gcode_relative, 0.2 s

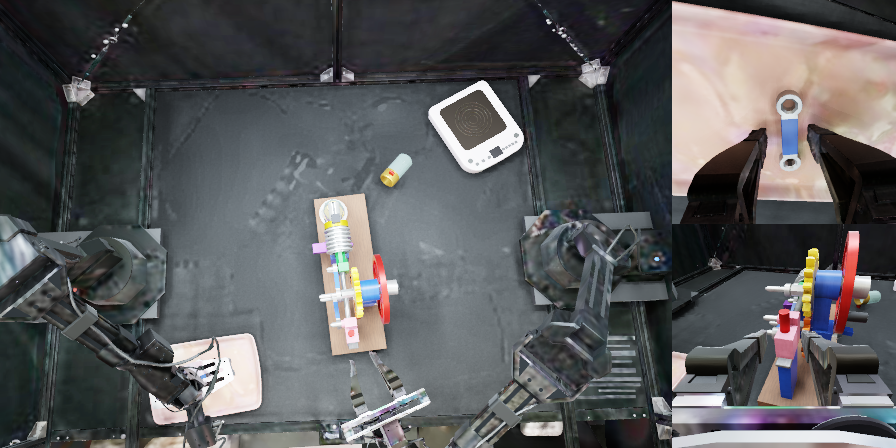R -188 -22 153, 91 35 -22, 35 -93 -5, 29. L -212 290 15, -1 2 -100, -31 95 2, 29. Camera -158 24 1053, 23 -1 -97, -4 -100 0

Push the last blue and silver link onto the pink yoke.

T1 G91 G1 X0.0 Y0.0 Z0.0 A0.0 B0.0 C0.0 S29.6
T2 G91 G1 X0.7 Y0.5 Z0.1 A0.0 B-0.1 C0.0 S0.0
